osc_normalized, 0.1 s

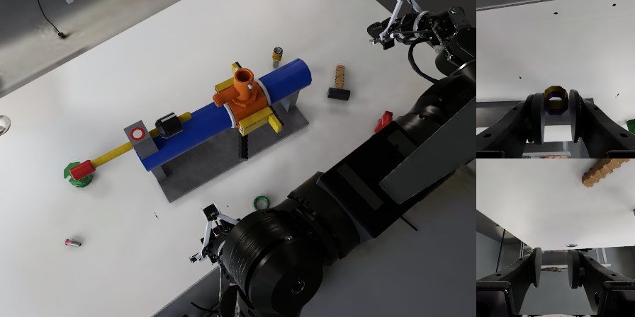R 313 -470 156, 76 -11 -64, 15 99 1, 35. L 137 164 62, 57 -5 -82, 11 99 2, 23. Camera -6 206 852, 30 -21 -93, -58 -82 0

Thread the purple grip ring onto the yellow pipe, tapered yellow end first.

[0.000, 0.000, 0.000, 0.000, 0.000, 0.000, 0.17, 0.104, -0.060, 0.072, 0.047, -0.073, -0.157, 0.74]
